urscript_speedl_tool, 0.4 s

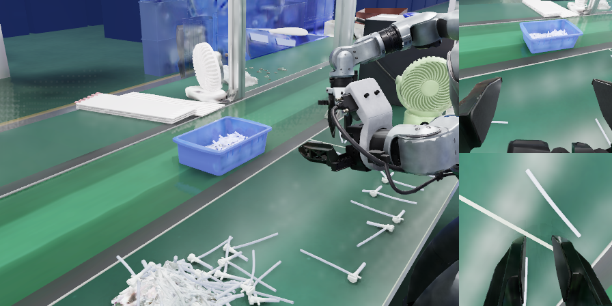R 261 383 1033, 0 98 -21, -100 2 9, 22. L 147 257 651, -50 26 83, 85 -4 53, 82. Camera 420, 0 39 92, 100 0 0

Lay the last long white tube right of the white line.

speedl(in_tool([0.047, 0.017, 0.006, 0.09, 0.01, -0.46]), a=5) # right
rq_move(183) # right
speedl(in_tool([0.000, 0.000, 0.000, 0.00, 0.00, 0.00]), a=5) # left
rq_move(0) # left
